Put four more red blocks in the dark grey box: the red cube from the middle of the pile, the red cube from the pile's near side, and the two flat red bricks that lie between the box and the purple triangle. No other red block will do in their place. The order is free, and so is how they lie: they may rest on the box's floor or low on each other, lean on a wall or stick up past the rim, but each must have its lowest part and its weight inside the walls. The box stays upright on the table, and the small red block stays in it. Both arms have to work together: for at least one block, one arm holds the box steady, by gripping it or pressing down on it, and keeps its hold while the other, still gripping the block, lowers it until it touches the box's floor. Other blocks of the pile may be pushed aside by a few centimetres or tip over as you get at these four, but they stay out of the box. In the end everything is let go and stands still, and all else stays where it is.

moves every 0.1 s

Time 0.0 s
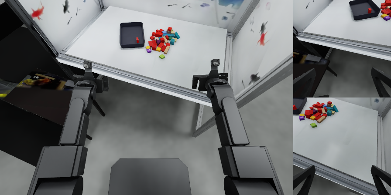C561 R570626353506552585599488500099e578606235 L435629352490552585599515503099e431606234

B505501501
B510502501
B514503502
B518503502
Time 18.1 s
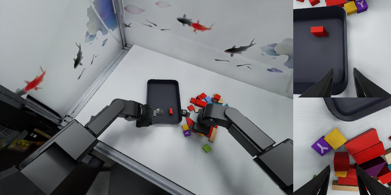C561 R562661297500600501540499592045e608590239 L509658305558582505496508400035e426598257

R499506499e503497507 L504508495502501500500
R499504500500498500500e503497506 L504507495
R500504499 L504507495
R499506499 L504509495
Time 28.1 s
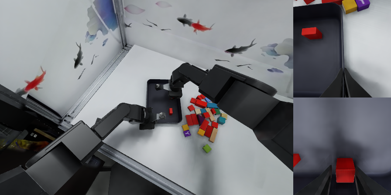C561 R536669341500600500502500600039e570574293 L512666301558581506497510401003e429602253

R501495500
R501490500
R499483501
R503478503
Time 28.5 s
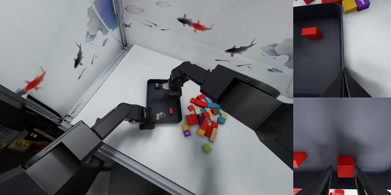C561 R535665340502600499502501600039e573574291 L512666301558581506497510401003e429602253

R511472499501498502508
R515467494501495502508
R525477489502495502500
R529489485503496502500
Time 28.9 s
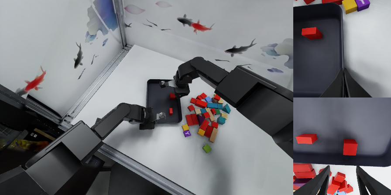C561 R542655337501600500496500600046e586575287 L512666301558581506497510401003e429602253

R532496480501496501500
R521497487500497501500
R520494490501497501500
R523493486501496501500
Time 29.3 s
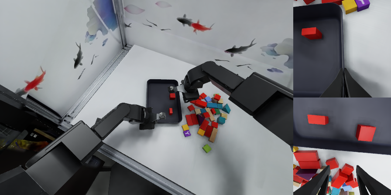C561 R551655330500600500491500600046e596575281 L512666301558581506497510401003e429602253

R533495481501495500500
R528498486
R525497488501497499500
R522495485501495501500
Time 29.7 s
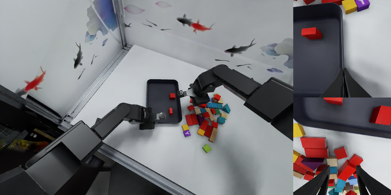C561 R559654325499600500487500599046e604574276 L512666301558581506497510401003e429602253

R533496479501495499500
R529498485501497498500
R525499485500497499500
R521499484500495500500
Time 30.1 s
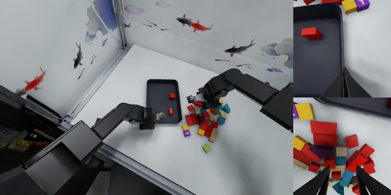C561 R570651321498600501482499598046e613568272 L512663304558581506496510401003e429599257

R527500481500495499500
R527500485500497498500
R516505491
R506510495
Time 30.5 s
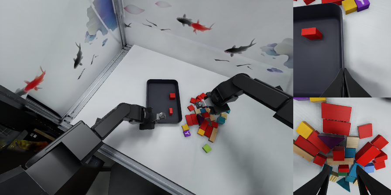C561 R577652317499600501478499598046e618565269 L512663304558581506496510401003e429599257

R506513494
R507512494
R507509496
R504508497
